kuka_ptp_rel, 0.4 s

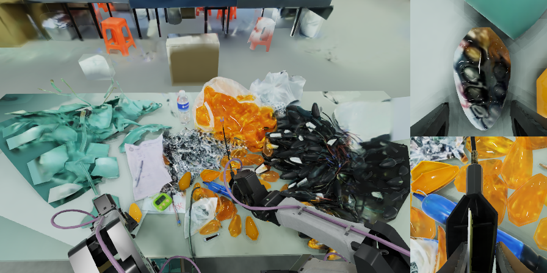R joints 37 76 38 -14 16 31, 296 -68 119, 65 13 -75, 4 -99 -14, 20. L joints 39 81 28 -24 -4 -15, 171 381 15, 14 19 -97, 81 -59 0, 48. Camera -62 75 827, 67 -2 -74, -2 -100 0

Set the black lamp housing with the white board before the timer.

R: PTP_REL {A1 -2.30, A2 -0.07, A3 -1.46, A4 3.61, A5 -9.47, A6 -7.01}
R: GRIP(15.1)
L: PTP_REL {A1 -3.11, A2 -6.91, A3 8.65, A4 -16.27, A5 -0.36, A6 -3.48}
L: GRIP(47.8)
